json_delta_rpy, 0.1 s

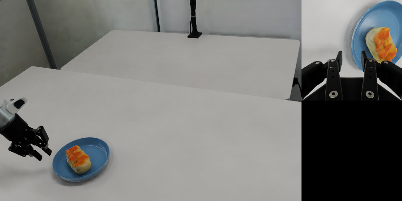R 396 149 70, 23 -33 -92, 53 -75 40, 38. Camera -12 -619 736, 67 49 -55, 51 -85 -13

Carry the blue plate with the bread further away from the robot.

{"arm": {"position": {"x": 0.4, "y": 0.2, "z": 0.0}}}
